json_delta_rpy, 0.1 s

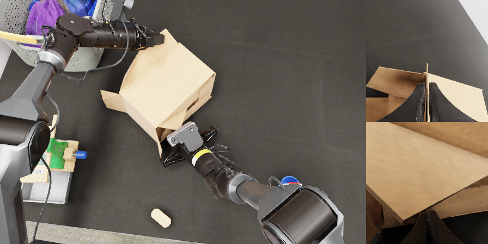R 371 41 31, 63 55 -55, 65 -76 -1, 0. L 564 107 177, 39 -77 -50, -52 -64 57, 3. Camera 85 -12 854, 36 4 -93, 12 -99 0

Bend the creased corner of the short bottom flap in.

{"right": {"grip": 0.01}, "left": {"grip": 0.00}}
